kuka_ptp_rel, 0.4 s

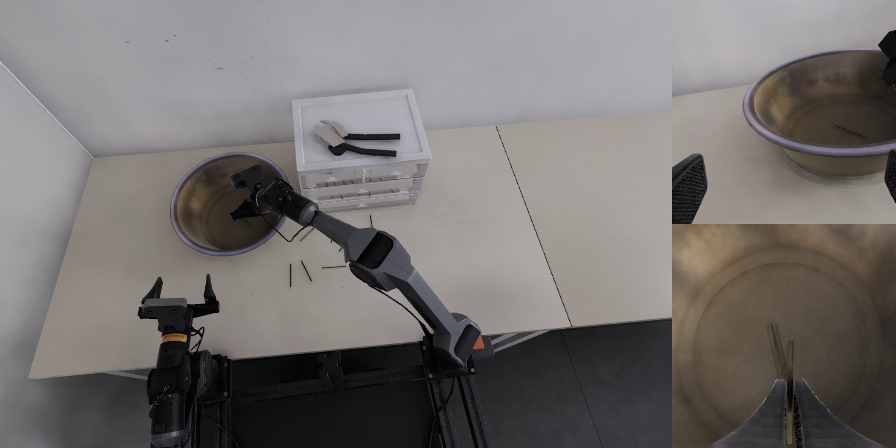R joints 57 137 -126 -2 47 21, 408 167 127, 41 43 -81, 53 -83 -18, 4. L joints -1 0 0 1 16 7, 182 307 191, 98 5 -20, 2 -99 -15, 99. Camera -115 -32 988, 46 -2 -89, -9 -100 -2

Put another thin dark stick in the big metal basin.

R: PTP_REL {A1 0.43, A2 7.88, A3 -6.39, A4 0.30, A5 -4.03, A6 -6.05}
R: GRIP(0.0)
